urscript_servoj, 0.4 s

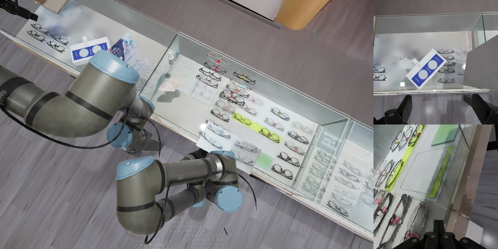R joints 34 -142 -159 -15 71 -151, 172 -140 45, 64 -40 -65, -77 -34 -54, 2. L joints -2 -84 -78 -106 72 88, 232 710 656, 34 0 -94, 0 -100 0, 88. Camera 82 -25 1207, 14 8 -99, 49 -87 0
servoj([0.5874, -2.4818, -2.7738, -0.2602, 1.2315, -2.6342]) # right
rq_move(249) # right
servoj([-0.0336, -1.4717, -1.3698, -1.8446, 1.2496, 1.5280]) # left
rq_move(0) # left

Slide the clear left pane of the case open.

servoj([0.5103, -2.3728, -2.6688, -0.4526, 1.1770, -2.6913]) # right
rq_move(250) # right
